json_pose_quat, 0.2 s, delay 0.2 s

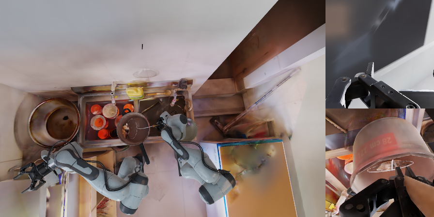R 338 3 273, -3 56 -83, -97 18 16, 11. L 78 767 674, -52 81 29, -83 -56 7, 87. Camera 267 -11 1568, 16 -5 -99, -11 -99 3
{"right": {"position": [0.338, 0.003, 0.273], "rotation": [0.170, -0.592, 0.750, 0.241], "gripper": 0.011}, "left": {"position": [0.078, 0.767, 0.674], "rotation": [0.359, -0.512, 0.305, 0.718], "gripper": 0.087}}

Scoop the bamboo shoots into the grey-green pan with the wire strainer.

{"right": {"position": [0.337, 0.020, 0.252], "rotation": [0.184, -0.589, 0.747, 0.250], "gripper": 0.000}, "left": {"gripper": 0.088}}
